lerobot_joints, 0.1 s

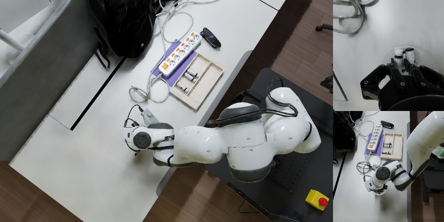R joints 60 39 -20 -119 6 162 -38, 488 348 42, 19 -8 -98, -95 23 -20, 34. Camera 329 346 1231, 9 -14 -99, -83 -56 0
{"j1.pos": 59.6, "j2.pos": 39.1, "j3.pos": -20.4, "j4.pos": -119.1, "j5.pos": 5.9, "j6.pos": 162.0, "j7.pos": -37.9, "grip.pos": 38}

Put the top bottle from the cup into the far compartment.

{"j1.pos": 59.0, "j2.pos": 39.8, "j3.pos": -19.8, "j4.pos": -118.3, "j5.pos": 5.8, "j6.pos": 162.0, "j7.pos": -37.9, "grip.pos": 0}
